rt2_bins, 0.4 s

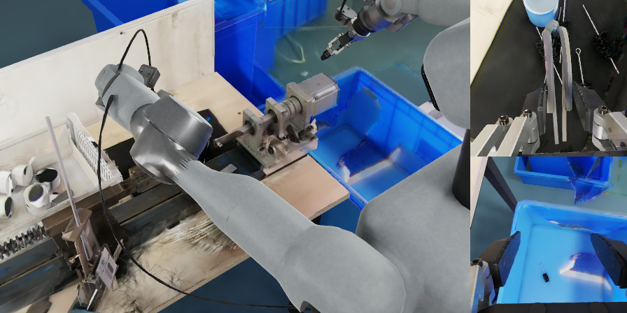R 687 -423 153, 54 7 -84, 13 -99 1, 74. L 725 90 74, 18 -36 -91, -90 -43 -1, 27. Camera -205 541 1077, 56 -40 -72, -58 -81 0

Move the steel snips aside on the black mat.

0 128 128 128 128 128 128 66 132 135 126 131 130 140 255
